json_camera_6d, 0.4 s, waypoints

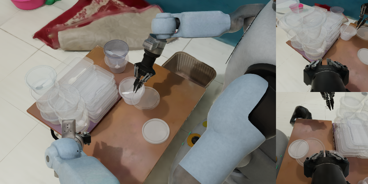R -11 -6 1248, -37 84 40, -83 -49 26, 8. L -210 156 1127, -1 -7 100, 100 -1 1, 19. Camera 1143, 0 -59 -81
{"right": {"position": [-0.011, -0.006, 1.248], "rotation": [-0.418, 0.232, -0.878, -0.828, -0.495, 0.264], "gripper": 0.008}, "left": {"position": [-0.210, 0.156, 1.127], "rotation": [-0.007, -0.998, -0.070, 1.000, -0.007, 0.009], "gripper": 0.019}}

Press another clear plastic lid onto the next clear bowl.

{"right": {"position": [-0.039, -0.051, 1.282], "rotation": [-0.494, 0.192, -0.848, -0.763, -0.563, 0.317], "gripper": 0.003}, "left": {"position": [-0.210, 0.156, 1.127], "rotation": [-0.006, -0.998, -0.070, 1.000, -0.007, 0.009], "gripper": 0.018}}
